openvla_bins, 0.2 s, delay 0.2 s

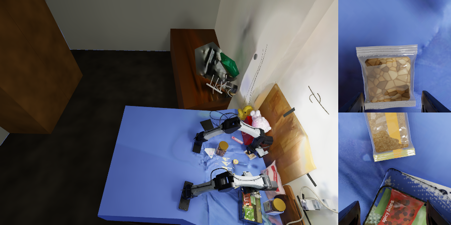R 548 541 1195, -10 48 87, 97 -14 19, 65. L 707 339 1431, 6 73 68, -89 35 -31, 57. Camera 1382, 0 -62 -78

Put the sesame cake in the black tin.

123 127 147 128 124 120 169 128 128 128 128 128 128 150
